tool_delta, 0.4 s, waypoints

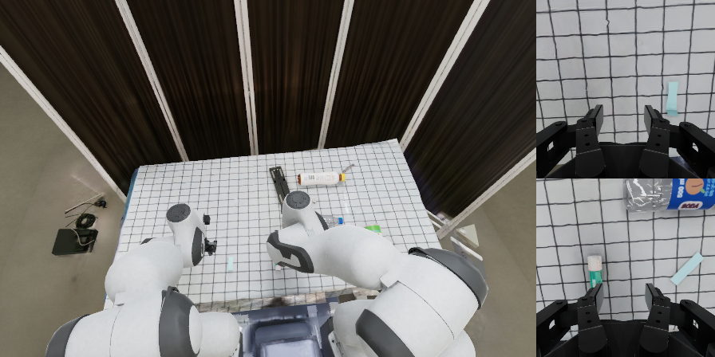R 65 1028 410, 0 100 1, 100 0 -1, 48. L -277 1043 379, 0 100 1, 100 0 0, 46. Camera 1159, -2 82 57, 100 3 0

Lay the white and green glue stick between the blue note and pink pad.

R501499501501499500501 L500500501500500500499
